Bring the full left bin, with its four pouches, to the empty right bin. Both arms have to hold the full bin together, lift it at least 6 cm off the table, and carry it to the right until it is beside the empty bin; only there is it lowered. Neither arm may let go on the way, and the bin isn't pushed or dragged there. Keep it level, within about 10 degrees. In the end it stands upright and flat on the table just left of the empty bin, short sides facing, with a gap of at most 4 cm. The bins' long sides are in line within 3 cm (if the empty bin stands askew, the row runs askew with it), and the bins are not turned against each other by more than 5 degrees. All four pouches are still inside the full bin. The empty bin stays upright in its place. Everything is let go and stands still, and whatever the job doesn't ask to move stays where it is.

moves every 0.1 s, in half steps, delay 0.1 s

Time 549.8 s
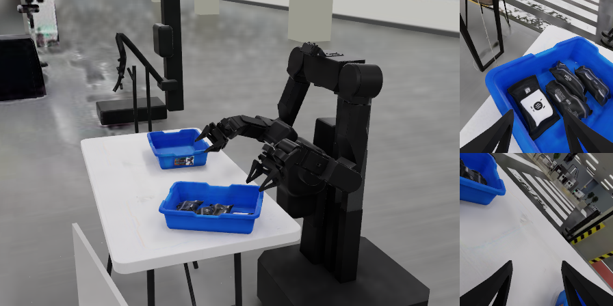C520 R469659713431525433436437543055e545670807 L517662624432552448431479569055e608680676

R487496436533464531500 L507486462516474504500
R487502438536466530500 L509498465516474502500e462494486
R487504438534466529500 L504502465518474502500e465492479
R485502437534464529500 L504502465517476500500
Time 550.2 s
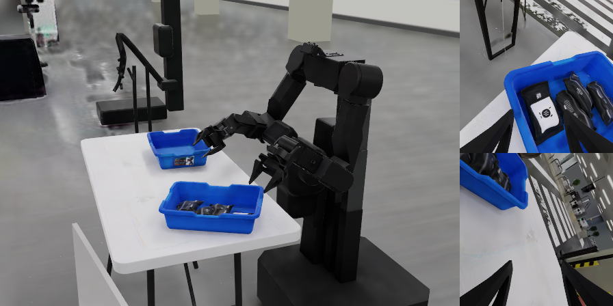C520 R469659698444529422444418509055e528661804 L520661617442558443420470551055e601679676

R484508439536466530500 L506500460515476501500
R482508440533466531500 L510502457515474501500
R487512438534464529500 L511510459517474500500e468490478
R488512440533468527500 L504510467518478502500e470488476
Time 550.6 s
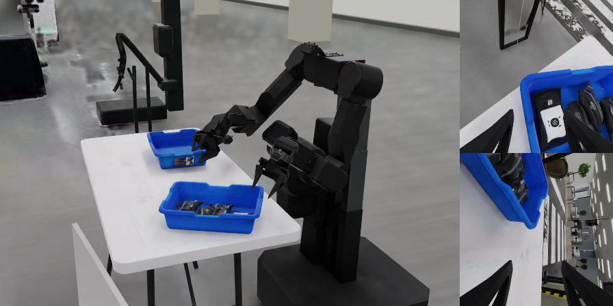C520 R468661685459537417465409477055e513650797 L522663610452565441412466533055e595678674

R490506439530470524500 L504508467513480500500
R497504444523474519500 L509502463509480499500
R496504454517480517500 L507500470509484499500
R494504475513488511500 L504498478506490500500
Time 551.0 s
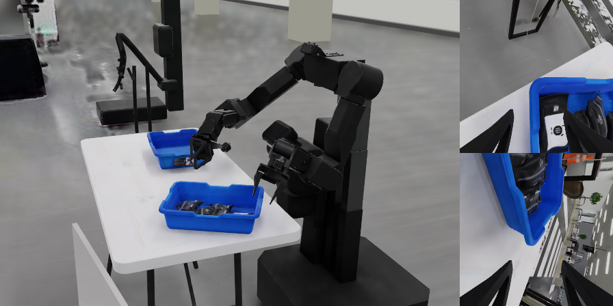C520 R466663675468547418486412455055e503639788 L523667606460571442409464518055e590676672

R496502482508492507500 L502496484504492501500
R498494489503494503500 L502494488501494503500
R500494494 L500490489e499496485
R500492496 L499490491e500496483
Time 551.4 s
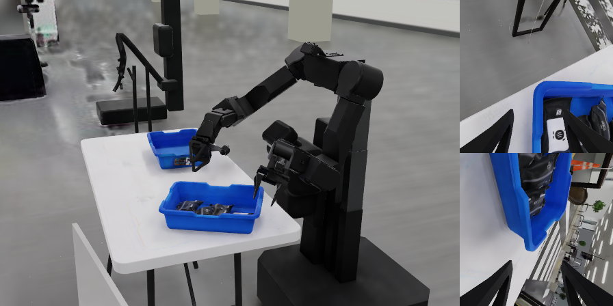C520 R466664672470550419491414450055e500635784 L524668605462573443408463513055e588676671

R500492496 L500488489
R500492496 L496492494
R500492496 L495492496
R500494496 L497494497
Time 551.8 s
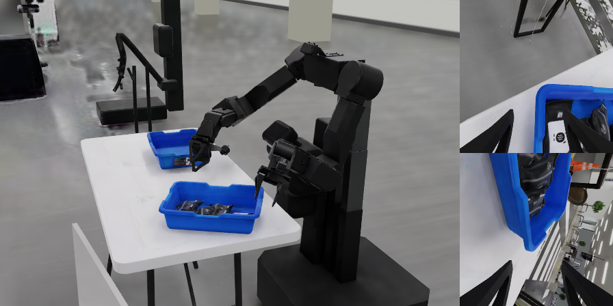C520 R466664672471550418492414450055e500635784 L524667604463573442408463512055e588676670

R501498496 L499496497
hold
hold
hold
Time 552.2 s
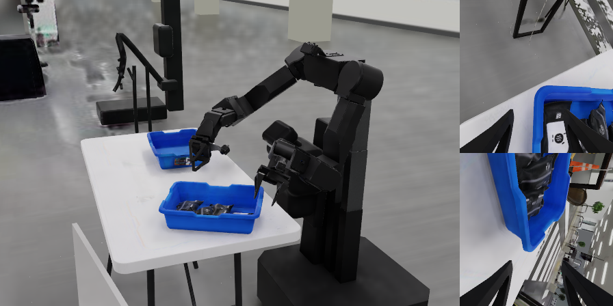C520 R466663672471550418492414450055e500635784 L524667603463572442408463512055e588675670

hold
R500506496 L498502499
R497514490 L496506499
R496532477 L494520500
R495548468 L489532500
R497558463 L488546504
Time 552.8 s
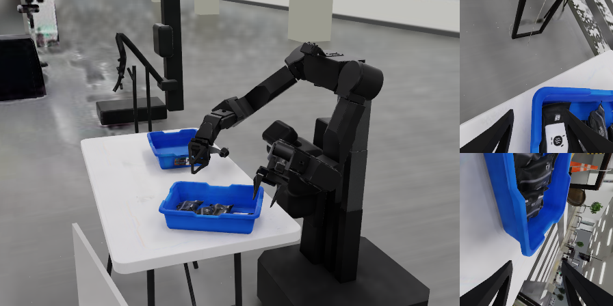C520 R465666668471549418493413451055e500635781 L523668603462571441409462513055e588675669

R496562464 L488556509e516506504
R493552472 L492556510504500495500e519506501
R493544478 L495554513503504492500
R494530487 L506546507502500494500
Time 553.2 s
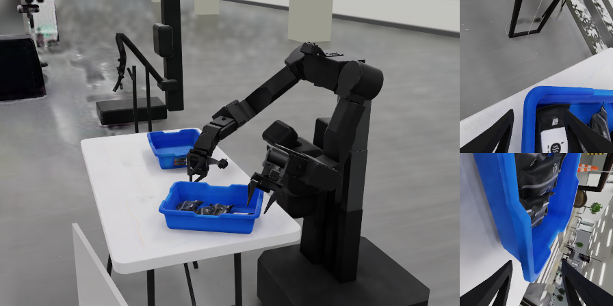C520 R464673660471549417494413451055e502637772 L518674603460571442409460513055e588675669

R496524492 L511538504502498494500
R499516497 L508530507
R502512501 L510524508e515504499
R503508503 L509520510e515504499
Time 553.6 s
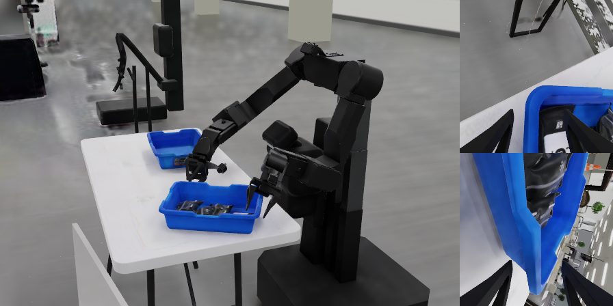C520 R463676658471549418493414450055e502637769 L518677603461571442409461513055e589676670

R503508503 L511516506
R503508503 L514518503
R503506503 L514518503
R501504503 L509514503
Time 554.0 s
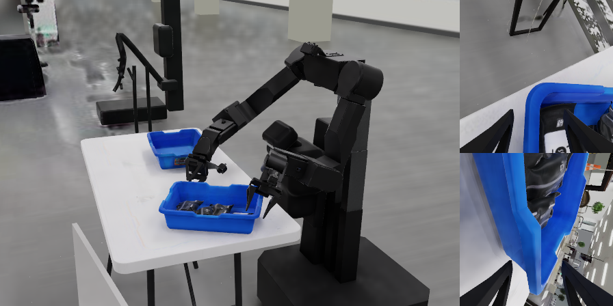C520 R463676658471549418493414450055e502637769 L518678604462572442409461513055e590676669

L504506501
hold
hold
hold
R499500502500500500460 L502502501500500500460
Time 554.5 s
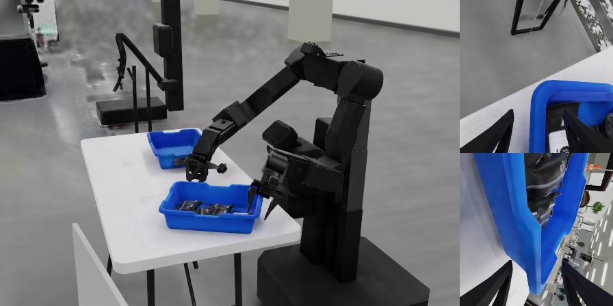C520 R463676658471549418493414450055e502637769 L519679604462572442408462512055e591676669

R499502502500500500460 L502500501500500500460
R499502502500500500460 L502500501500500500460
R499502502500500500480 L500498500500500500480
R500500500500500500486 L500498500500500500485
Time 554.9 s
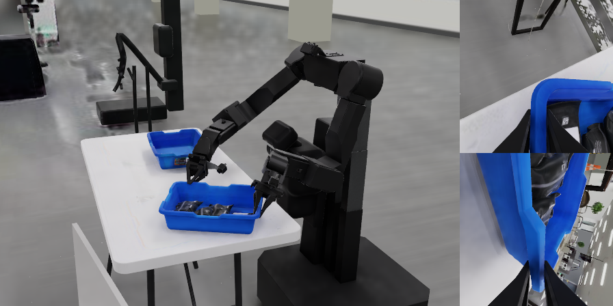C520 R463676658471549418493414450015e502637769 L519679604462572442408462513017e591676669

R500500500500500500486 L500498500500500500485
R502502501500500500486 L500498500500500500485
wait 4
R500494500 L500492500
R502488501 L498484499
R500466500 L498464499
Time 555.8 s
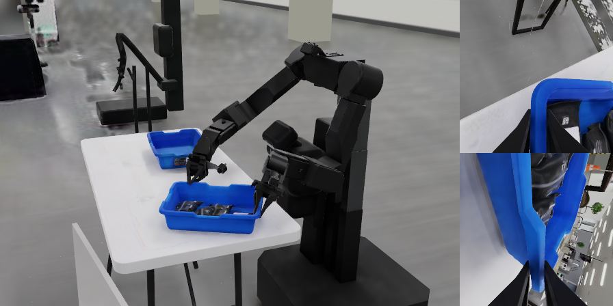C520 R463676658471549418493414450015e502637769 L519679604463573443408463512017e591676669

R498444499 L494446498
R496416500 L488414498498500506490e475484463
R490388498 L482386496495500509490e459476460
R493370519492510505490 L463368497491512514490
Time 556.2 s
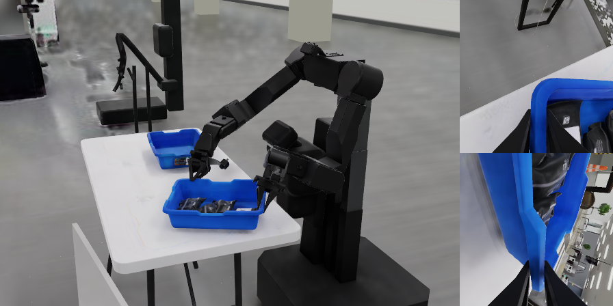C520 R465671659472554420490416447015e501635770 L522674605467577446406468511017e590675665

R497370542492518505490 L451372505491520514490
R508404571492524505490 L439406520494528511490
R514432584492530505490 L433436526495532509490e454482502
R523460589492532504490 L431464532498536506490e462488512
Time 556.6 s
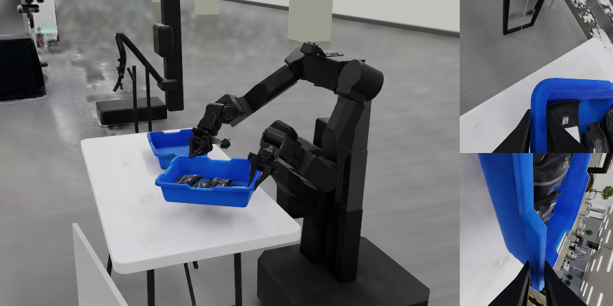C520 R465654669459553426484416449015e500635778 L513657607457574449410466527017e583671659

R521470589494534504490 L426480539502534507490
R520472584492534504490 L420482543502534507490
R518474583492534504490 L418478544500534506490
R519476582493534502490 L416480550500536506490
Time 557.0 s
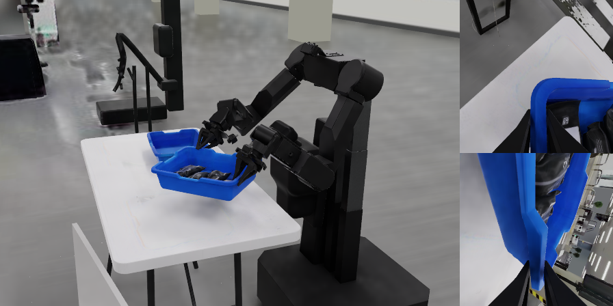C520 R470653687441552439472415454015e510648786 L501656614445575462420466549017e579669659

R520474578494534504490 L413478551502536507490
R521476571492534504490 L412478553500534506490
R523476566492534504490 L412476555500534506490
R523478566495536502490 L410478561500534504490
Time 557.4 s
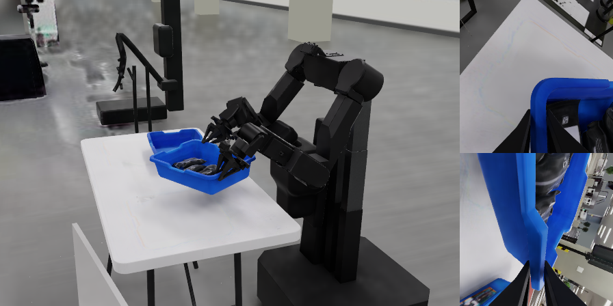C520 R474653703427552456463415463015e522660789 L486656625437574478435464567017e574666658

R522480561495536502490 L408480564500534504490e453466483
R522480557493536502490 L406478570500536506490e451462482
R524484551493534502490 L409478573499538504490
R523488541491530501490 L417482570500534504490
